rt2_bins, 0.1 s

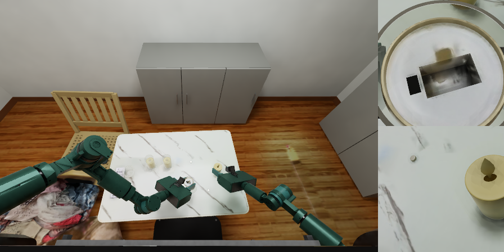R 378 -171 155, 65 45 -61, 26 -89 -37, 79. L 323 -4 121, 49 -61 -62, -62 -75 25, 52. Base. Camera 60 1 984, 59 0 -81, 0 -100 1

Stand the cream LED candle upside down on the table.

0 128 126 126 120 128 130 0 127 128 126 134 125 125 217 128 128 128
